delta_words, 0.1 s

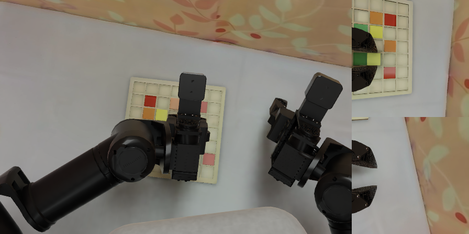R 248 946 199, 23 84 49, 90 1 -44, 33. L 24 991 183, 4 91 41, 99 1 -12, 23. Camera 1013, 0 98 19, 100 0 0

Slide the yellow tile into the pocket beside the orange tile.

R tipaway 0 open 1 L right 1 up 1 away 3 tipaway 0 close 3
